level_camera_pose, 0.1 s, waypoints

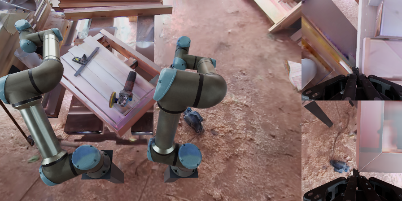R 193 958 744, 1 100 0, -76 0 65, 1. L -737 950 869, -1 100 2, 76 2 -65, 0. Camera 1048, 1 87 50, 100 -1 0
R548740436501600500424500565001 L316738467499600502576502435000

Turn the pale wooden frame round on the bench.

R549740431501600500425501566000 L316738471499600502575502434000
